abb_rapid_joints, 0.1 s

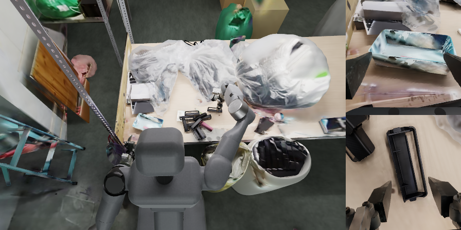R joints 39 58 -120 46 58 -7 -55, 640 -391 58, 9 4 -100, 97 -25 8, 51. L joints 113 -69 -34 -133 -16 3 -1, 362 219 135, 95 -16 -27, -16 -99 1, 88. Camera -177 -49 1339, 51 2 -86, 0 -100 -2
T_ROB_R: MoveAbsJ [38.9,57.9,-119.5,45.7,58.4,-7.4,-55.1], vmax, fine, tool0;
T_ROB_R: g_MoveTo 50.7;
T_ROB_L: MoveAbsJ [112.7,-68.8,-34.1,-133.0,-15.6,3.0,-1.0], vmax, fine, tool0;
T_ROB_L: g_MoveTo 88.2;

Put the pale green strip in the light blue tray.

T_ROB_R: MoveAbsJ [40.0,59.0,-117.3,48.9,62.8,-15.7,-53.1], vmax, fine, tool0;
T_ROB_R: g_MoveTo 41.6;
